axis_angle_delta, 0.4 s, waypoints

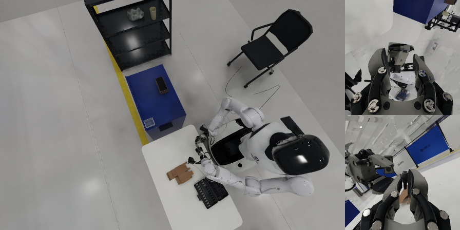R 369 -292 184, 91 13 39, 34 -76 -55, 11. L 382 -257 203, -14 -83 -53, 10 -55 83, 42. Camera 641 -246 1531, -15 -27 -95, -88 48 0

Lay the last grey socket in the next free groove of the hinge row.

right rotation: 0.31 -0.86 -0.39 0.1; gripper: 0.0
left position: -0.6 -2.1 -1.3; rotation: 0.61 0.70 0.37 0.9; gripper: 4.4
